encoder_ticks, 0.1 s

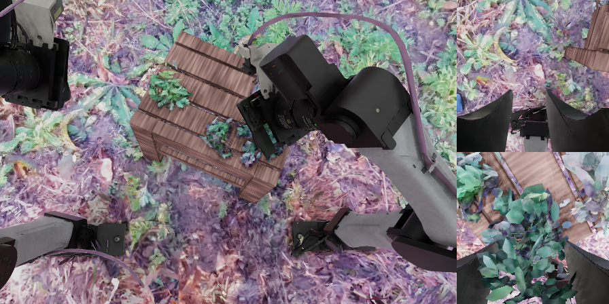R joints 48 84 107 -86 2 13, 183 -107 278, 33 31 -89, 58 -81 -6, 70. L joints -15 78 111 -91 -3 0, 232 258 338, 53 -8 -85, -22 -97 -5, 36. Camera -19 10 850, 27 -6 -96, -2 -100 6
2591,3000,3261,1069,2074,2192,70,1881,2937,3315,1012,2012,2046,36

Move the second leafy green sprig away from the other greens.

2592,3014,3282,1060,2075,2194,29,1881,2937,3315,1012,2012,2046,36
